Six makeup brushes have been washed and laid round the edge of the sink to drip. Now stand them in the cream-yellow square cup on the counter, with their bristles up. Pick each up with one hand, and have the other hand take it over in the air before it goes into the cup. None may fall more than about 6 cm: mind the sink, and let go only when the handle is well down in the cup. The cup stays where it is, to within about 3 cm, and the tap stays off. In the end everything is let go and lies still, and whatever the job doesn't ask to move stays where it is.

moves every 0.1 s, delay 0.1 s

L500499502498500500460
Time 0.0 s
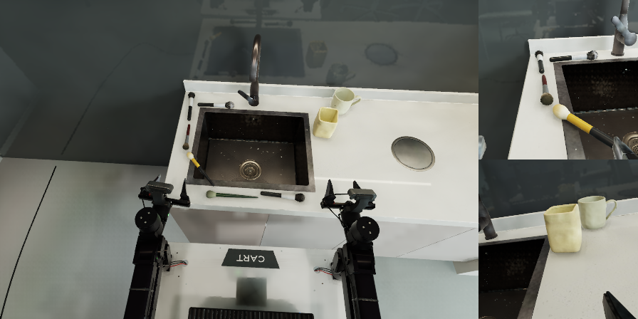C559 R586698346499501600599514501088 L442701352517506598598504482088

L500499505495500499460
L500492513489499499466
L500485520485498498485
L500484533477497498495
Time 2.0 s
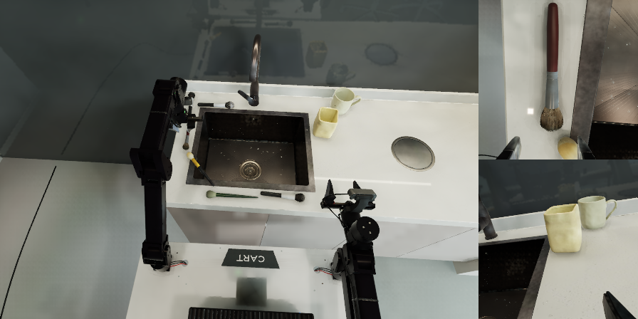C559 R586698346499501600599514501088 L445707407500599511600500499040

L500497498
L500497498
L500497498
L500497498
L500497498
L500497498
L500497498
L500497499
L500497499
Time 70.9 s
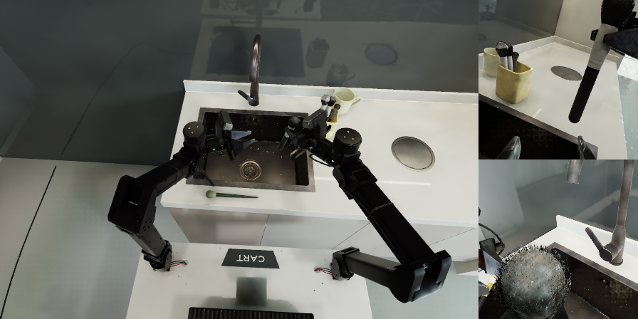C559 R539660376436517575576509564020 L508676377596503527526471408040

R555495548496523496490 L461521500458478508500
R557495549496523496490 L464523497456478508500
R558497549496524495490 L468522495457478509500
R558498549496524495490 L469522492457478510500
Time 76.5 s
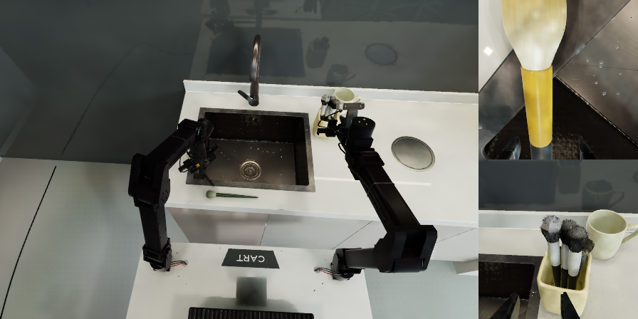C559 R584677398500536593600500500031 L463728374500600498579502561040

R500500500500500500521 L499500501501500500484
L499499501501500500484
L499499501500500500484
L499498501500500500487
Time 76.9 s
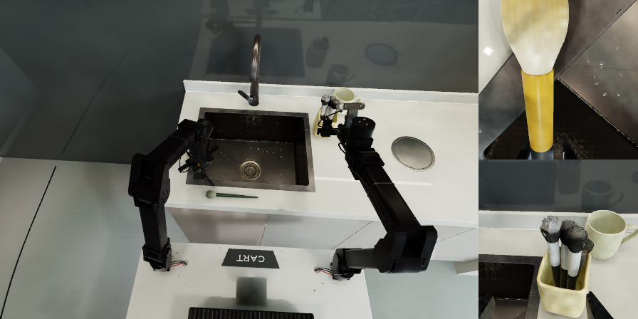C559 R584677398500536593600500500065 L462728374500600497579502561020

L500498500500500500489
L500499500500500500491
L500493500500500500495
L500488501500500500495
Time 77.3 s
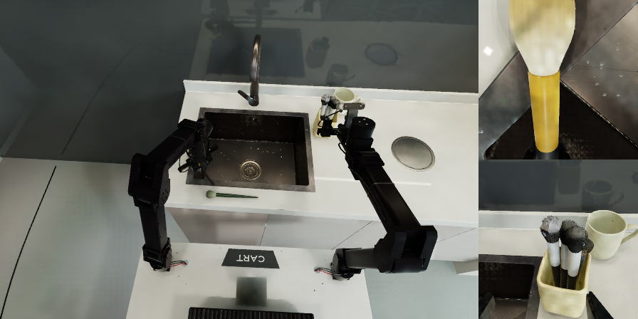C559 R584677398500536593600500500065 L462728375500600497579502561012

L502473501502501499495
L504460501503502497490
L511445500507507492490
L517438498510512488490
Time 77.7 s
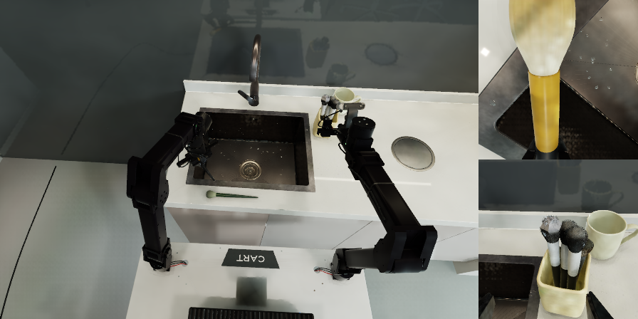C559 R584677398500536593600500500065 L463717376503600501580497559012

R499499498 L526440497516519483490
R498499497500499500500 L532445497521524479490
R492494490500495500500 L538454499527528477490
R486490482501491500500 L540461501531530477490
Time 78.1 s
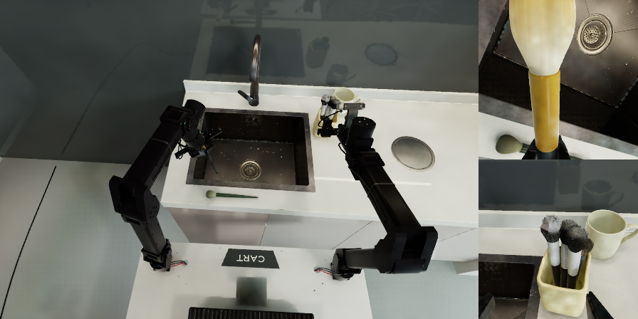C559 R584676397499536593600500501065 L473696375528594518587467536012

R477485471501486501500 L542467503534531479490
R471483464501482501500 L542469505536532480490
R466482460501479501500 L542471505538532482490
R464483458501478501500 L542471503540531482490
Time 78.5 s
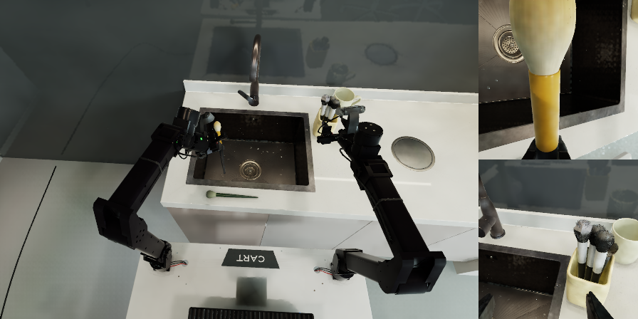C559 R575668386482533593598501518065 L487687374562572532578439485012

R462484458501478500500 L543470502542530484490
R462484459502478500500 L544469501543530485490
R460484462502478501500 L547469499543530485490
R458483465503478501500 L549470498543529486490
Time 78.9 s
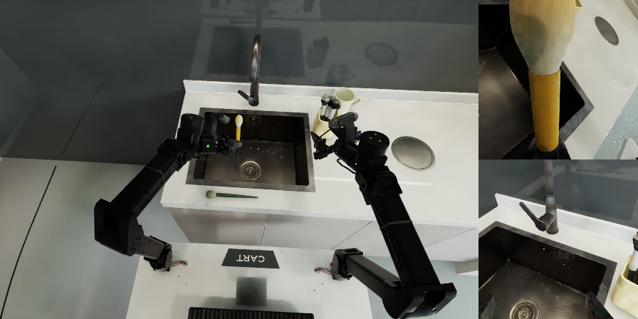C559 R560661371457530585589501545065 L502680373586540530549445432012

R460487473502481501500 L555472497542528487490
R463490481502484501500 L559472495540527487490
R473495491501490501500 L557475494533523489490
R481498498501494500500 L553477494527519490490
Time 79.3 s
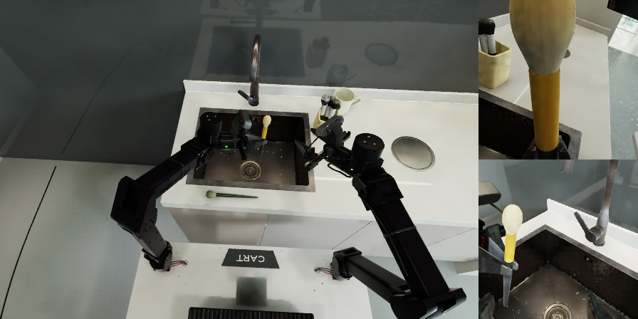C559 R545656363438527574577501564065 L524674372598515510513478403012

R491498501 L538483495517512493490
R497498501 L525488496510508495490
R499498501 L512489497506504497490
L504491499504502498490
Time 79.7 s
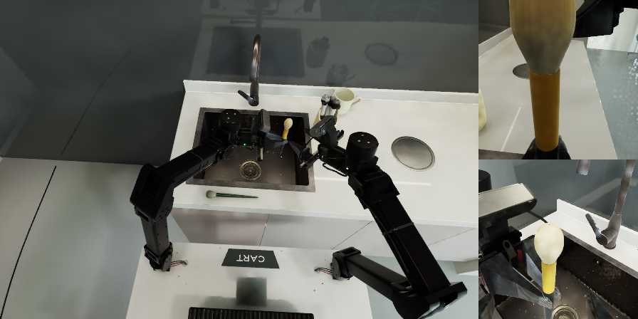C559 R542656362435527572574501567065 L537671370600508497497494400012

L501492499503501498490
L501494498503501498490
L501494499503501498490
L501494499
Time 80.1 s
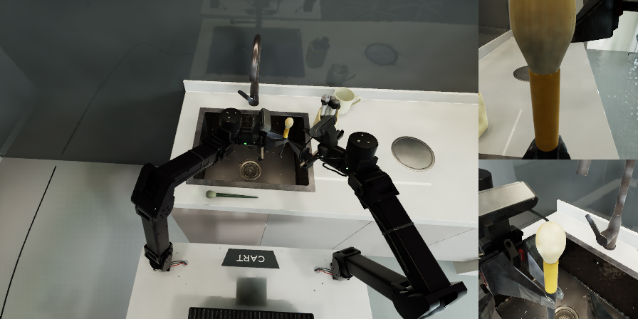C559 R542656363435526572574501567065 L538670370600507496497496400012

L501495498
L501494498
L501494498
L501494498
L501494498
L501494498
L500495498
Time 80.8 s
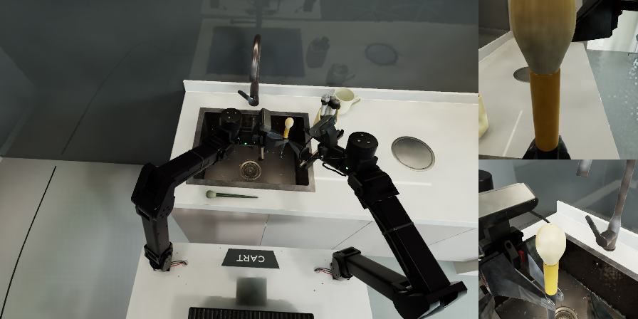C559 R542655363435526572574500567065 L538670370600506496496496400012

L500496499
L500497500
L500497500
L500497500
L500497500
L500498500
hold
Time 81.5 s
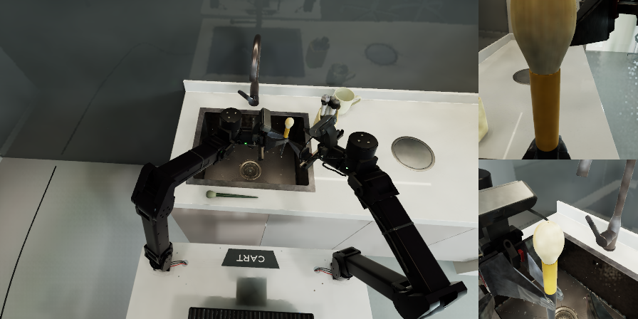C559 R542655363435526572574500567065 L538669370600506496496497400012

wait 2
R496501504500500500492
R492503508500499500492
R485506517500499500484
R480507523500498501484
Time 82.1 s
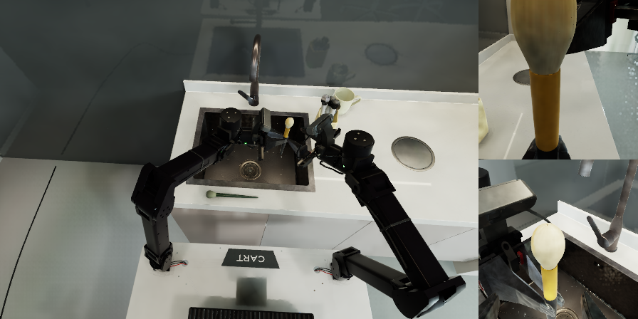C559 R539656365435526571574500568055 L538669370600505496496498400012

R483505519500499501484
R487502513500499501484
R494498506501500501484
R498499502500500500484
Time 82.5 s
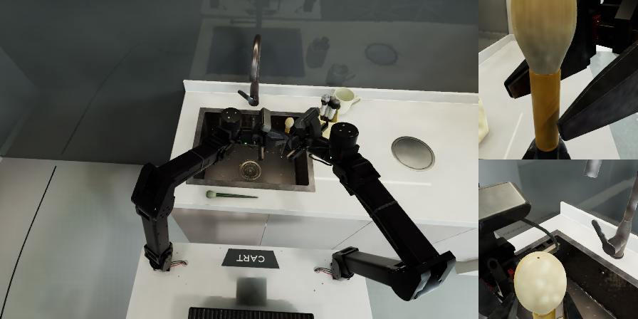C559 R534659372433526570572500569031 L538669370600505496496498400012

R500499500500500500484
R500500500499500500486
R500501499499500500489
R499502499499499501490
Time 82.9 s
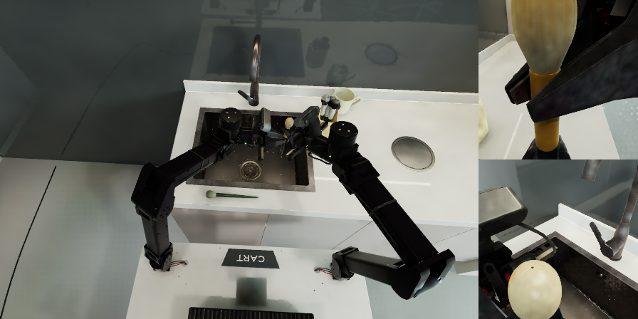C559 R534658373434526570573499568014 L538669370600505495496498400012

R499502499499499501495
R499501498499499500495
R499501498499499500494
R499502498
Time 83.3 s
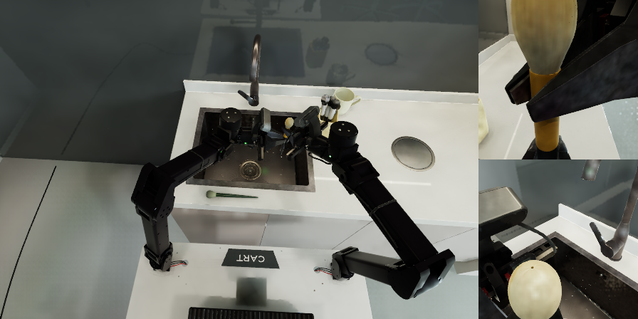C559 R534658373434526570573500569013 L538669370600505495496498400012

R499502498
R499502499
R499501498
R499501498
R500502498
R499502498
R499502499
R499502499
R499501498
R499501498
R499502498
R499502498
R499502498
R499502498
R499502498
R499502499
R499501499
R499501498499499500487 L499500500500500500529
R499501498 L497500500500500500529
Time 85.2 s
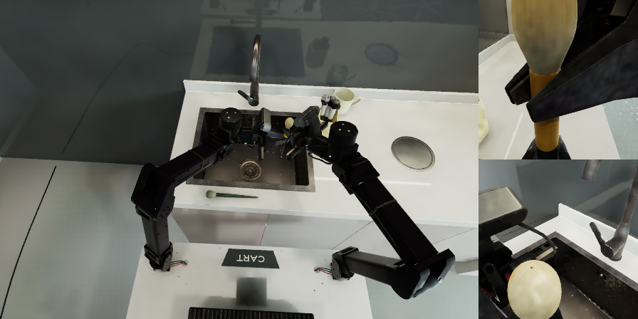C559 R534658373434526570573500569013 L538669370600505496496498400016

R500501499 L487499501499499500520
L476499502498498501500
R502499502 L461500505491493502500
R503499503500502500490 L453503505484490503500
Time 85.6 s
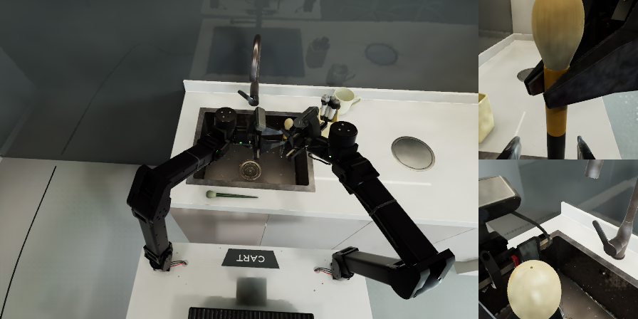C559 R533659372433527569572500569013 L532668371600506499499496400039

R511497512500506500490 L453507503473486504500
R520494522500510500490 L457511501464483505500
R533490536500517500490 L466515497457482505500
R542488544500521500490 L473519494453482505500
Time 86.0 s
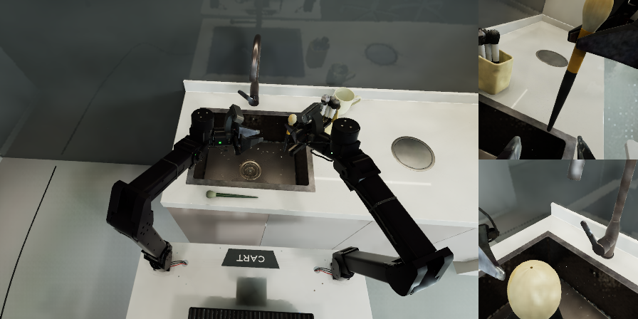C559 R536658376437527572575500566013 L516669373598513513517470406039

R549488550500524500490 L479521491452482505500
R552489552499525500490 L483521489452482505500
R553489553499525500490 L486519488453480506500
R553490552500525500490 L487519486453479507500
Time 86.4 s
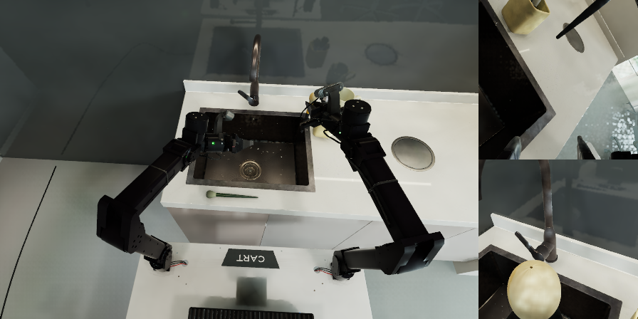C559 R556653396463527589592500538013 L507675370590536524543424451039

R551494550500525500490 L489520484454477508500
R550496549500524500490 L489521483455476509500
R541505542500520500490 L490521482457474511500
R534513535501516500490 L490523481457472512500
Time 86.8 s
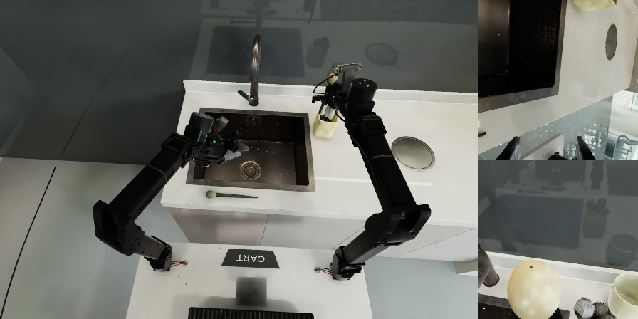C559 R575652415491528595600499510013 L503681365577560523559420510039

R522522524502510500490 L490526480460470515500
R513526517503506501490 L490526479462468517500
R507528510502504501490 L489527479465466520500
R504530506502502500490 L488527478468464522500
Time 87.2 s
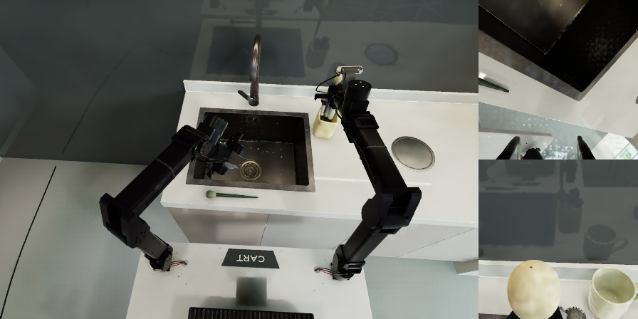C559 R582663424501529596600499499013 L501688358554583514559450564039

R504529503 L487531478472462524500
R504530503502502501490 L486534477476461527500
R504529503501502501490 L486535480482465526500
R503529502500501501490 L486535482488470524500
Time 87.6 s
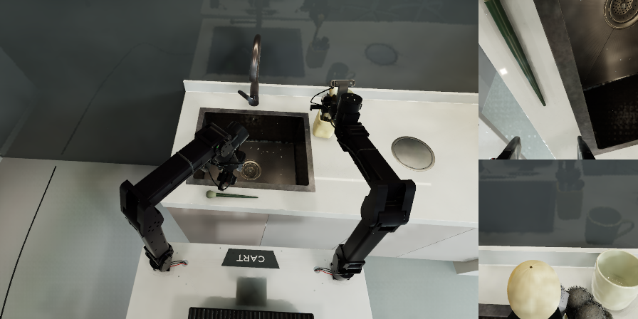C559 R582678424502530595600500498013 L497699351521598504532489594039

R503527504499501500490 L489527488493478517500
R502525506498501500490 L491521491496486511500
R502519506497501499490 L493512494497492506500
R502515506496501499490 L495507496498496504500
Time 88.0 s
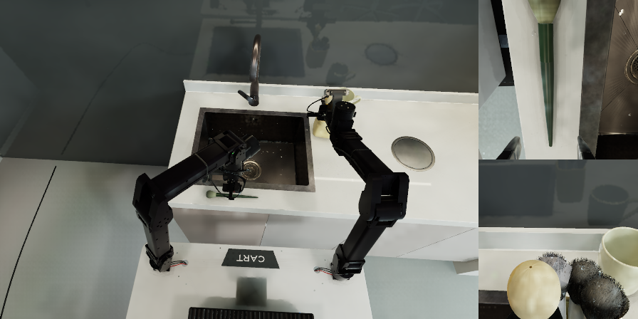C559 R582689425502534594600500498013 L495707347502600501509499600039

R502509505497502499490 L496504497498499503500
R502505504498502499490 L496504497498499502500
R503502502 L496503497498499502500
R503501500 L496503497498499502500
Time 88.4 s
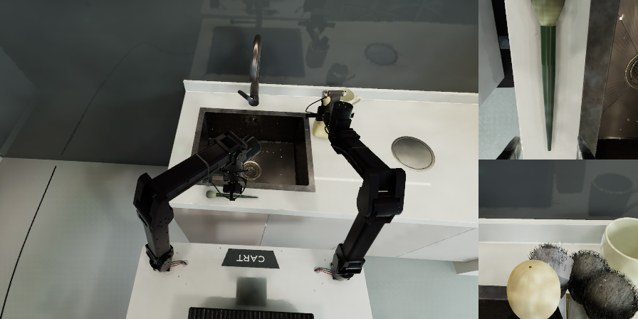C559 R582693427502537593600499498013 L495708347501600501508499600039

R503502500 L496503497498500502500
R503502500 L495503497498500502500
R503501500 L495503497498500502500
R503501500 L496503497498499502500
R503502500 L496503497498499502500
R503502500 L496503497498500502500
R503501500 L496503497498500502500
R503502500 L496503497498500502500
R503501500 L496503497498499502500
R503501500 L496503497498499502500
R503502500 L496503497
R503502500 L496503497
R503501500 L496502498
R503501500 L497502498
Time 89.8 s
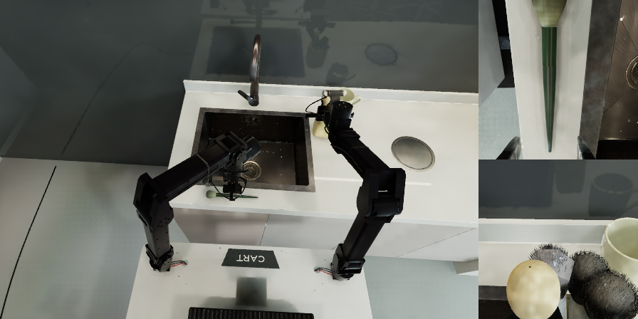C559 R582693427502537593600499498013 L495708347500600500507500600039

R503502500 L497502498
R503502500 L497502498
R503501500 L497502498
R503501500 L497502498
R503501500 L497501498
R503502500 L498501499
R503502500
R503501500
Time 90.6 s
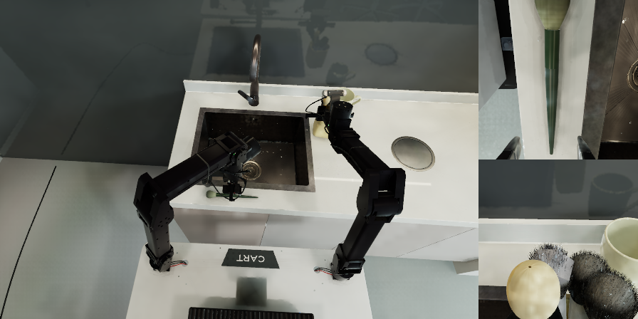C559 R582693427502537593600499498013 L494708346499600500507500600039

R503501500
R503502500499501500514 L499506500
R503501500499501500513 L499510500
R503500497499501500510 L500520502
R502496495 L501529503
R502490484 L501533504500501499500
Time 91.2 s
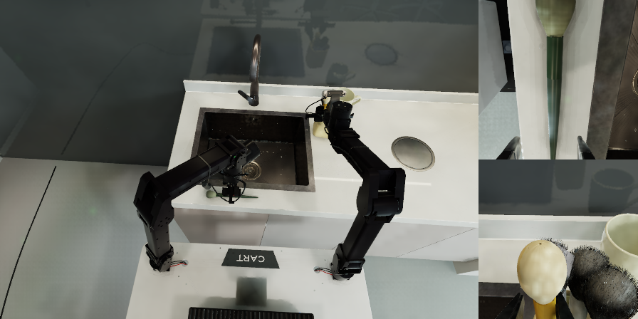C559 R582694427502539592600499498025 L493714346498600498507502600039

R503484474 L502534504
R504475461502500500500 L502527503
R504472452 L503521502
R504471451502499500500 L503512502
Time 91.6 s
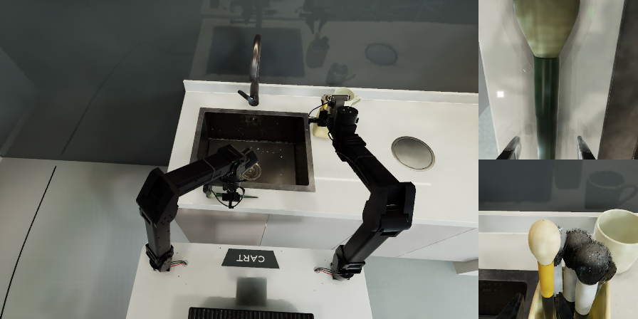C559 R583689418502539592600499498025 L493725346497600498507502600039

R505474454 L502508501
R504483467500498500500 L502505501
R503489478 L502505501
R502497489 L502505501
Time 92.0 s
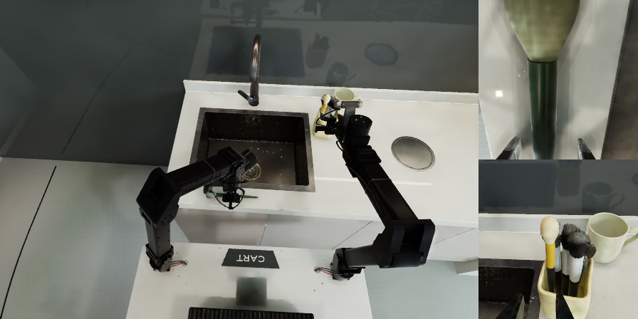C559 R583677401501535594600500499025 L493727346498600499507501600039

R501500495 L502505501
R501501499 L502505501
L502505501
L502505501
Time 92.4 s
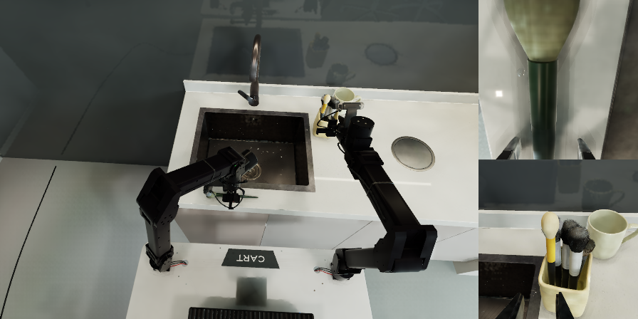C559 R583677398500537593600500500025 L493727346498600499507501600039

L502505501
L502505501
L502505501
L502505501
L502505501
R500500499500500500540 L502504500500501499460
R500500499500500500540 L502504500500501499460
R500500500500500500526 L501503498499501500475
R500500500500500500507 L501503498499501500488
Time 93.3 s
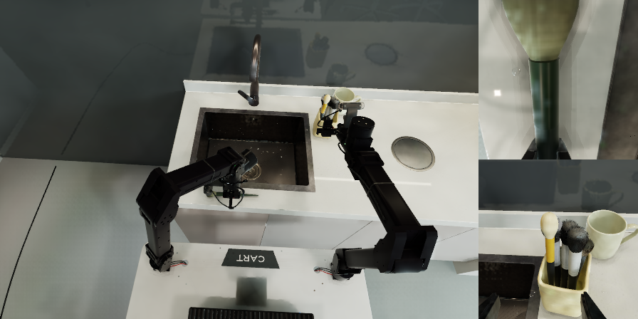C559 R583676398500536593600499500058 L493728347499600500507501600013

L500501498499501500488
L500500498499501500488
L502490499
L502479500500502499490
L507461502502508493490
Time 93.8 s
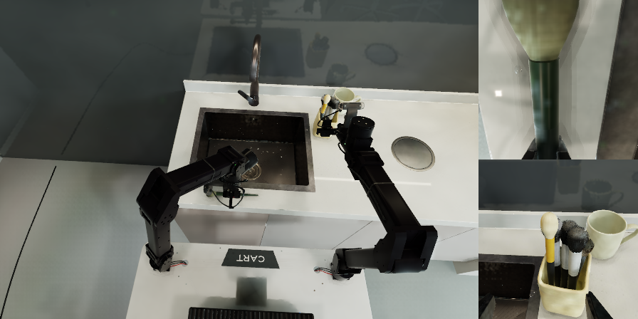C559 R583676398500536593600499500065 L493726347499600499507501600013

L510449503503514489490
L516444506507524482490
L518448508510531478490
L523454511515536476490
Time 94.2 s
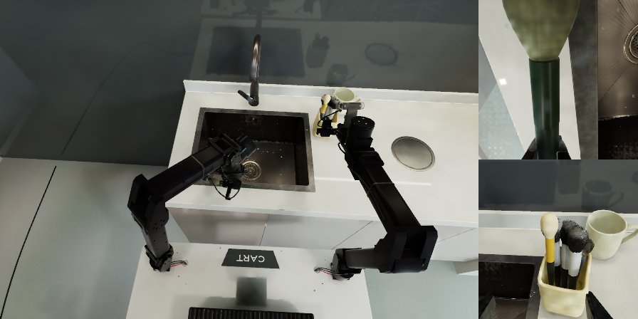C559 R583676398500536593600499500064 L498708349516599503527493596013

L527459513520538475490
R499500499 L528465514525538475490
R498499498500499500500 L528467514528538476490
R493494490501495501500 L528469515532537478490
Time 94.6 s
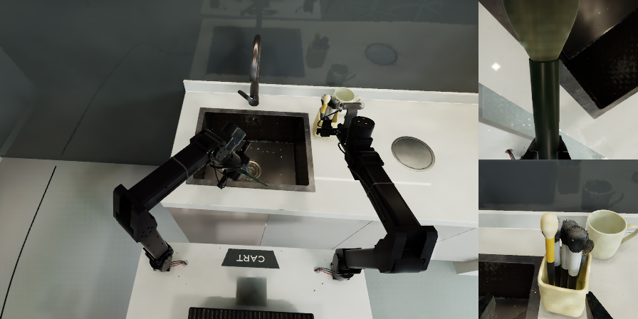C559 R583676398500536593600499500065 L506695354548587510558460571013

R487491483501491501500 L528469514535536479490
R478484473501486501500 L527470514538533480490
R473481466501483501500 L526470514541532480490
R468480460502480501500 L525470514543530481490
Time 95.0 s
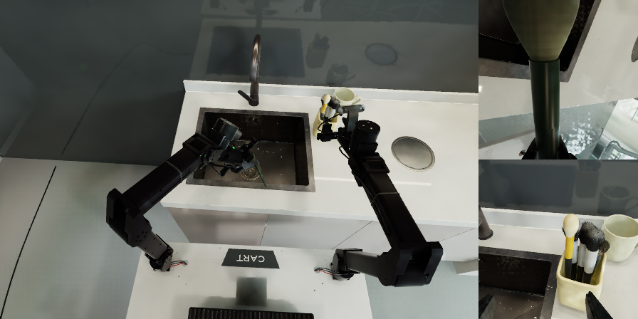C559 R578671390488534593599501513065 L515687359574566514563426522013

R465481459501479501500 L525469513545528482490
R463481459501478501500 L524469512547526483490
R462481459502478502500 L523471512548525484490
R459479462503478502500 L522473511549523485490
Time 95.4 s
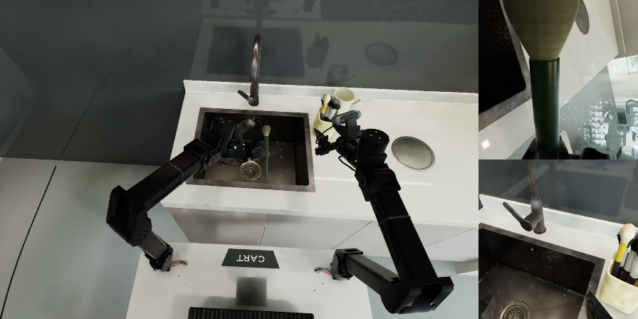C559 R564662375463531588592502539065 L524679363590541513543418462013

R457480466503479502500 L521473510550521485490
R460485475502482501500 L520473509551519486490
R464489482501485501500 L519474508552517486490
R474494492501490501500 L517476506548514487490
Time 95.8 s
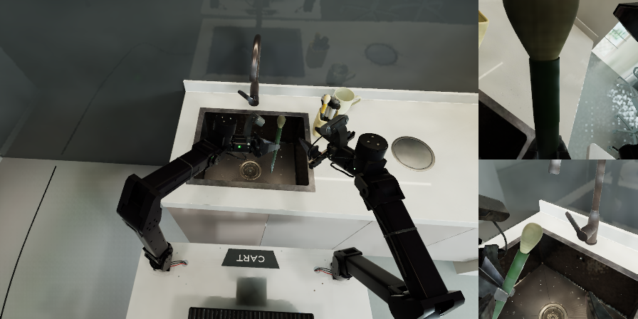C559 R550656364442526577580502559065 L531675367598521507518443420013

R482497498501494500500 L514476505544512487490
R490498501 L510480502533509490490
R496497502 L506484500524506493490
R500497502 L502487499514503496490
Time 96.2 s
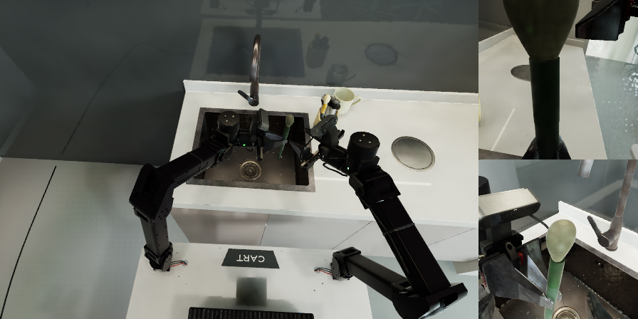C559 R542655362435526571574502567065 L537670370600504498498488401013

R500497502 L501490498508502497490
R500498502 L500492498505502498490
R500498502 L500492498505502498490
R499498502 L500492498504501498490
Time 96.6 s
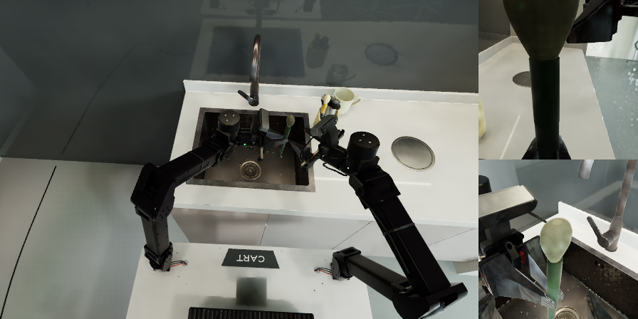C559 R542654362435526571574502567065 L537669370600503497497494400013

R499498502 L500493498503501498490
R500498502 L500493498503501498490
R500498502 L500493499504501498490
R500498501 L500493499504501498490
R499498501 L500493498503501498490
R499498502 L500493498503501498490
R500498502 L500493499504501498490
R500498502 L500493499504501498490
R500498502 L500493498504501498490
R500498501 L500492498503501498490
R499498501 L500492499503501498490
R499498501 L499492499504501498490
R500498502 L500493498504501498490
R500498501 L500493498503501498490
R500498501 L500492498503501498490
R500498501 L500493498504501498490
R500498501 L499493499504501498490
L499493499503501498490
L500493498503501498490
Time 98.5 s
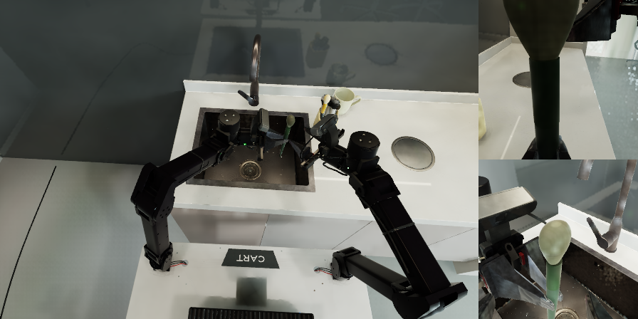C559 R542654362435525571574501567065 L537669370600503496497494400013

L500492498504501498490
L500493498504501498490
R496502505499500501492 L500493498503501498490
R493504509499500501492 L500492498503501498490
R485509517498499502484 L499493499504501498490
R480512523497499503484 L499493499504501498490
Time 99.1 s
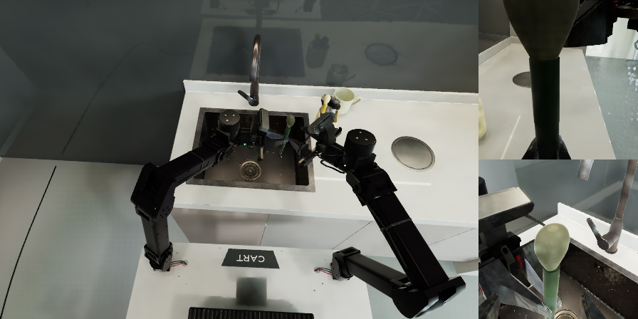C559 R540655365434525571574502567055 L537669370600503496497494400013

R483511520497499503484 L500493498503501498490
R488505514499499503484 L500493498503501498490
R494499506500500502484 L500493498504501498490
R497498501500500502484 L500493498504501498490
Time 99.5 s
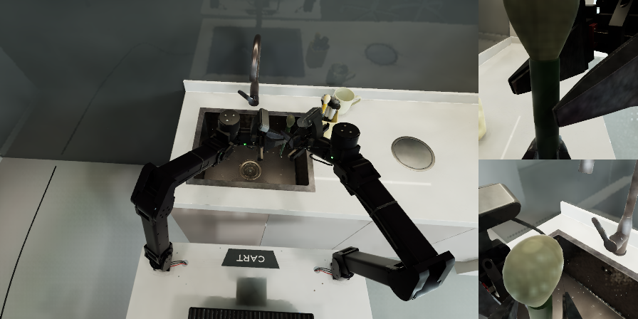C559 R535660372433526570573506568030 L537669370600503496497494400013

R499498500500500501484 L500493498503501498490
R500499499500500501486 L499493499503501498490
R500500499499500500489 L499493499504501498490
R499500499499499500490 L500493498504501498490
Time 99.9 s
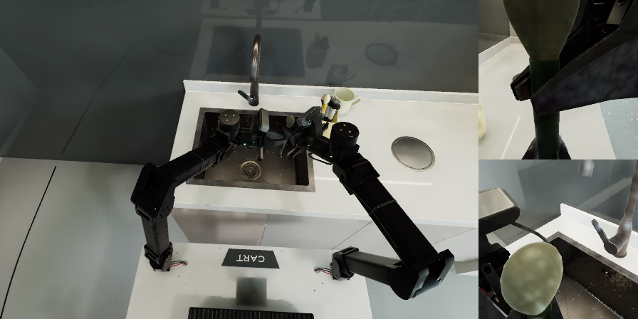C559 R534659373433525570573506568014 L537669370600503496497494400013

R499501499499499500494 L500493498503501498490
R499501499500499501495 L500493498503501498490
R499500498500499501494 L500493498503501498490
R499500498 L500493498504501498490
